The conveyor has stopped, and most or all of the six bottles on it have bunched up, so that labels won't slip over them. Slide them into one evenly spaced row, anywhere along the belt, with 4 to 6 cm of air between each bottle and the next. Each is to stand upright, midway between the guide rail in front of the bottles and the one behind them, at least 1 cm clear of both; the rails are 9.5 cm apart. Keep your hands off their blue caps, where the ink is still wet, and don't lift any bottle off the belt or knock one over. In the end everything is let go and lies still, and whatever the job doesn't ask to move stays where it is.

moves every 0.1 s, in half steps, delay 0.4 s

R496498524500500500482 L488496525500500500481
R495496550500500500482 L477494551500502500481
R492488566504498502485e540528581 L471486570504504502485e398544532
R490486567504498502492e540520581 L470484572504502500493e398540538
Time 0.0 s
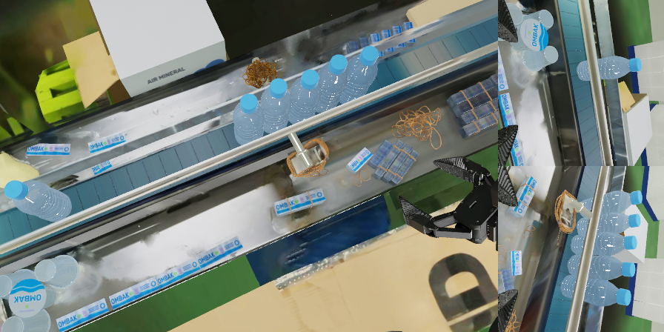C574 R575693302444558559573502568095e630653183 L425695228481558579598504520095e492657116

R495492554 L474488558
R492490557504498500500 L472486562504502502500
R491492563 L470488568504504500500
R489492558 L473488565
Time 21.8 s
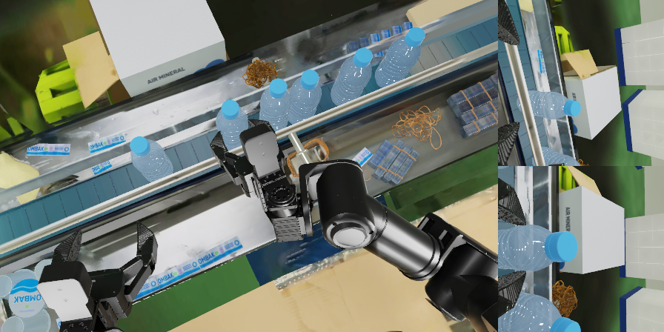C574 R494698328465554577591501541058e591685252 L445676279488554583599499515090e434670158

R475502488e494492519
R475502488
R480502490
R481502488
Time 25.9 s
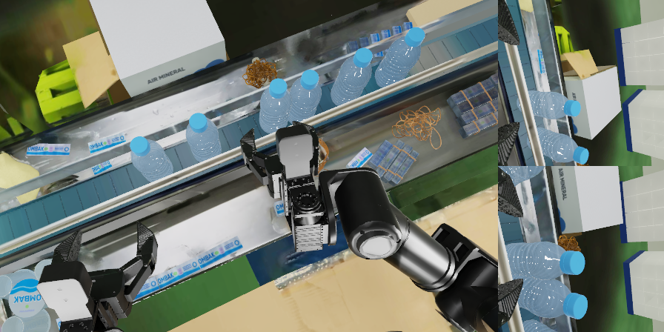C574 R514693327484555582598500519076e595686247 L445676279488554583599500515090e434670158

R512498507
R512496507502504501500
R509496504
R506496502
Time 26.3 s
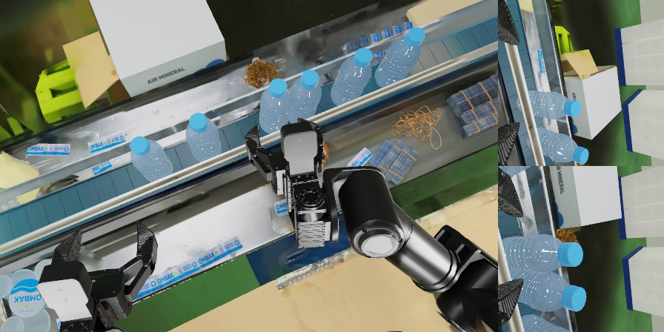C574 R516693329486554583599500517076e596686246 L445676279488554583599500515090e434670158

R504496502
R503494503
R503496503
R504498502
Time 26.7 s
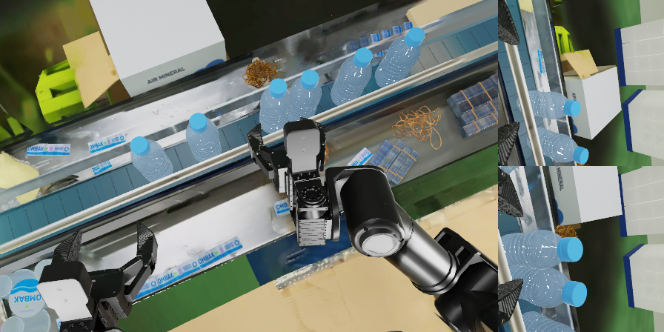C574 R518693330487555583599500515076e595686245 L445676279488554583599500515090e434670158

R504498502
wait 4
R497510518
R496520535
R497524540
R496520535
R496516526501500498492
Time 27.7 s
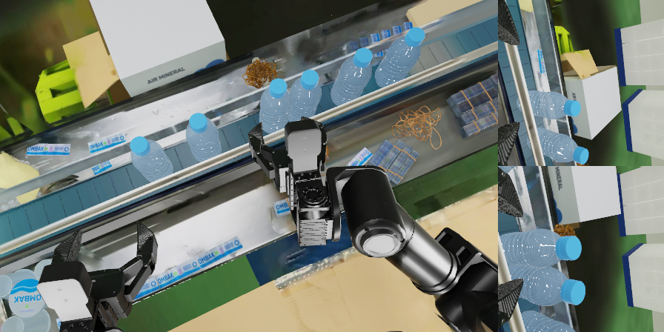C574 R518693330487554583599501515076e595686245 L445676279488554583599500515090e434670158

R498512521501500498492
R495506511500500500470
R498502506500500500473
R497500501500500500481
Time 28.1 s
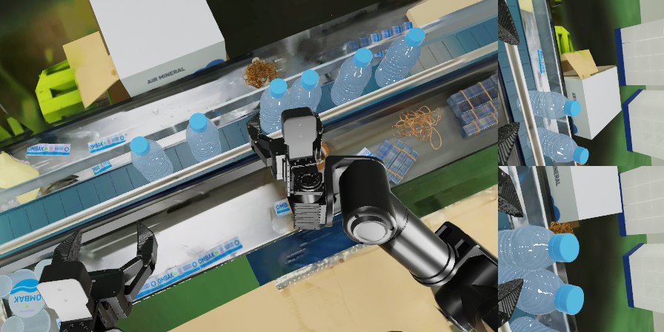C574 R517697337487554583599501515075e595686248 L445676279488554583599500515090e434670158

R497500501500500500486
R497500501500500500486
R497500501500500500487
R492500494500492500490
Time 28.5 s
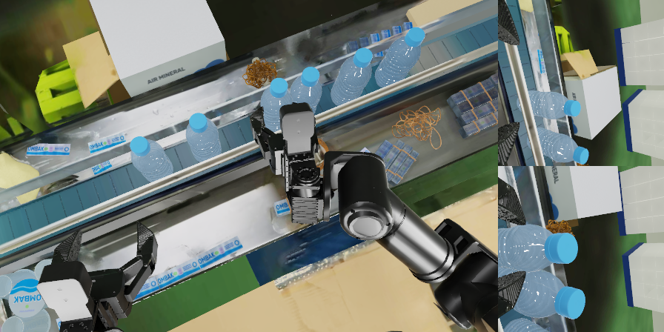C574 R517698339488554583599500514059e595685249 L445676279488554583599500515090e434670158

R483500489500484500490
R473500482498472499490
R472500480498470499490
R480500485500476500490
R484500487500486500490
R486500488501494498490
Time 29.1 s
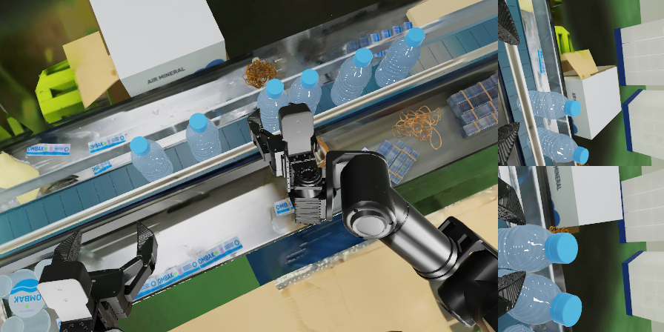C574 R514698338481554582597500522059e597685250 L445676279488554583599500515090e434670158

R482500486500494500490
R482500486500494500490
R485500489
R485500489500496500490
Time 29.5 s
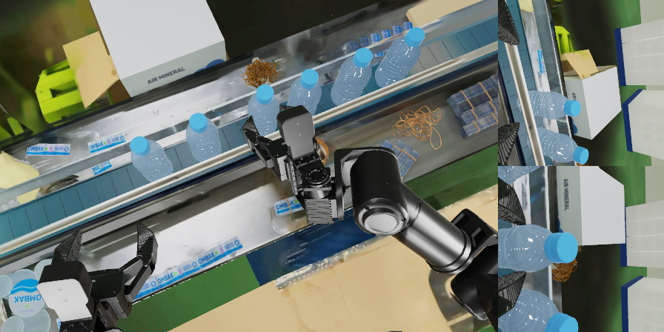C574 R511698336470554579594500535059e601683252 L445676279488554583599500515090e434670158

R487500490
R487500490499496502490
R489500491
R492500493
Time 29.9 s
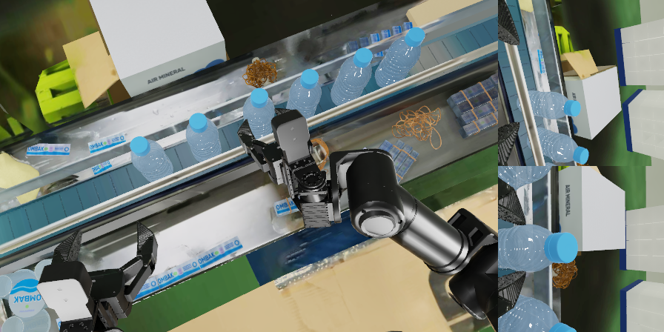C574 R508698334469554578593500537059e601683253 L445676279488554583599500515090e434670158

R493500495
R495500496
R495500496
R497500497
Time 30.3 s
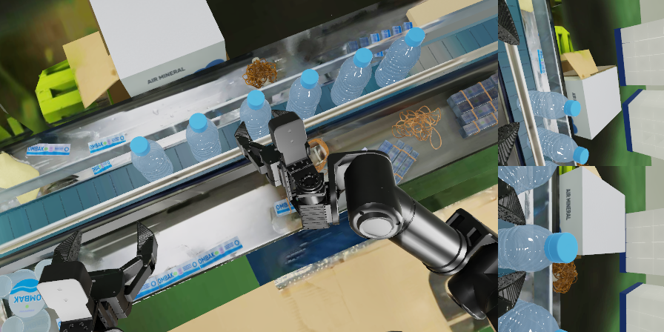C574 R507698333468554578592500539059e600683253 L445676279488554583599500515090e434670158

R497500497
R497500497
hold
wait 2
R501500498500498500519
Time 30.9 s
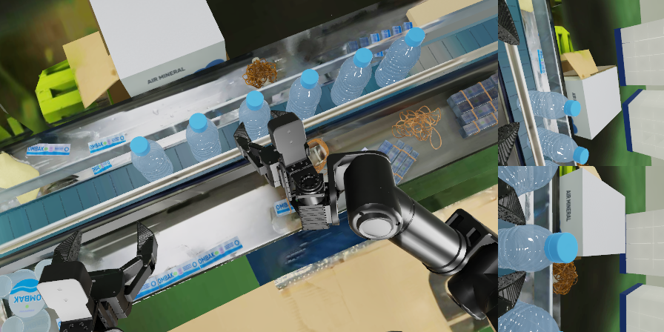C574 R506698333467554578592500539059e600683253 L445676279488554583599500515090e434670158

R501498498500498500519
R514486482501500498515
R523474464501502498506
R526462448500490500516
R528456438500480500515
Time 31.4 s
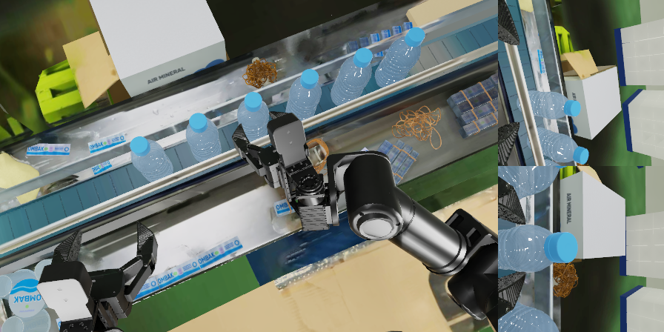C574 R505698332466554577592501540065e601683252 L445676279488554583599500515090e434670158

R537448442503480499512
R536444439501478498505e544486492
R532434448503478499500e533484509
R527422461504478500500
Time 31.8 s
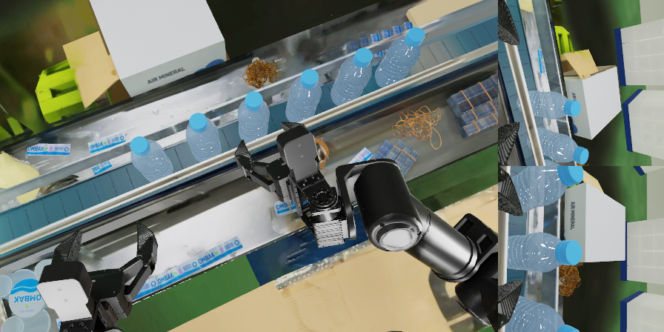C574 R508692323462555575589501545082e604683250 L445676279488554583599500515090e434670158

R519452484503488499500
R511478509
R502496505
R502498505
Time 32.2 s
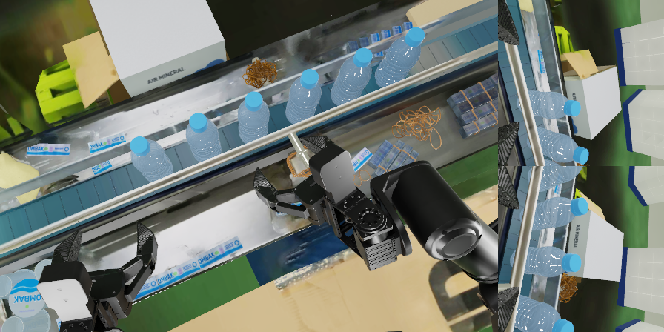C574 R514680309449555566580502560091e612680250 L445676279488554583599500515090e434670158

hold
hold
hold
hold
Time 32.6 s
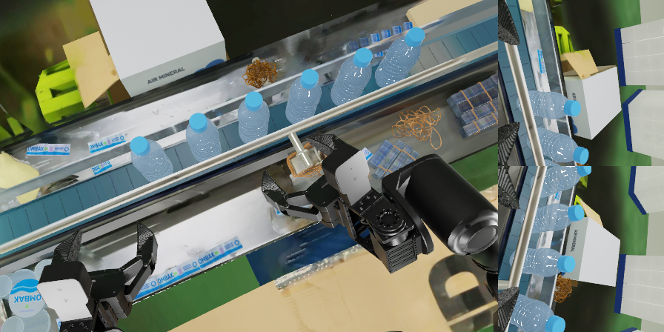C574 R515676308447554565578501562091e615677254 L445676279488554583599500515090e434670158

hold
hold
hold
hold
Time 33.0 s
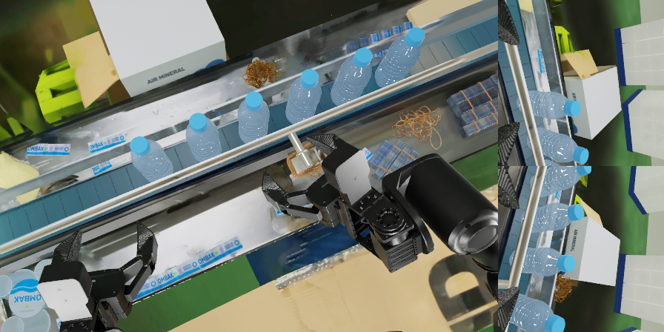C574 R516676309448554565578500562091e615677254 L445676279488554583599500515090e434670158

hold
hold
hold
hold
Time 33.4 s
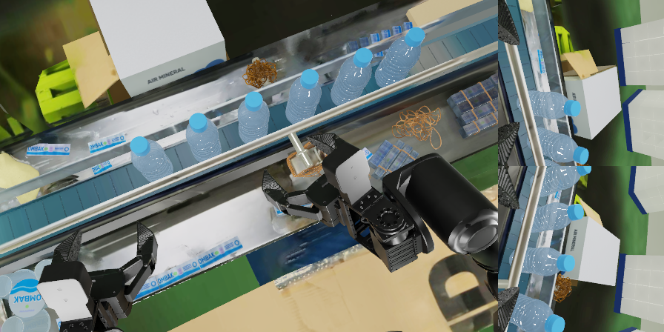C574 R516676309448554565578500562091e615677254 L445676279488554583599500515090e434670158

hold
hold
hold
hold
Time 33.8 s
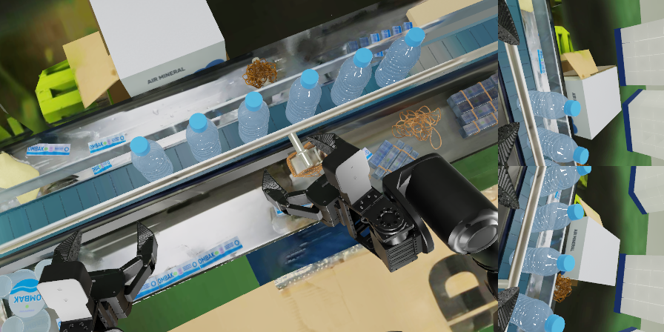C574 R516676309448554565578500562091e615677254 L445676279488554583599500515090e434670158

done
